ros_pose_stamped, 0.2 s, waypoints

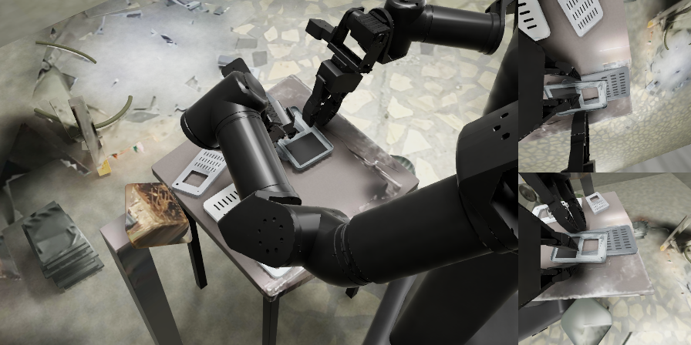R 382 -137 38, 20 37 -91, -43 -80 -42, 30. L 425 -52 40, 3 -50 -86, -58 -72 40, 31. Camera 108 599 873, 30 -52 -80, -87 -49 0
right_pose: {position: {x: 0.3817, y: -0.1367, z: 0.0382}, orientation: {x: -0.946, y: 0.241, z: -0.055, w: 0.209}}
right_gripper: {position: 0.0300}
left_pose: {position: {x: 0.4246, y: -0.0515, z: 0.0396}, orientation: {x: 0.921, y: -0.287, z: 0.093, w: 0.245}}
left_gripper: {position: 0.0308}

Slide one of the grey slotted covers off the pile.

right_pose: {position: {x: 0.3825, y: -0.1373, z: 0.0288}, orientation: {x: -0.947, y: 0.239, z: -0.054, w: 0.207}}
right_gripper: {position: 0.0296}
left_pose: {position: {x: 0.4244, y: -0.0521, z: 0.0312}, orientation: {x: 0.921, y: -0.287, z: 0.094, w: 0.246}}
left_gripper: {position: 0.0297}
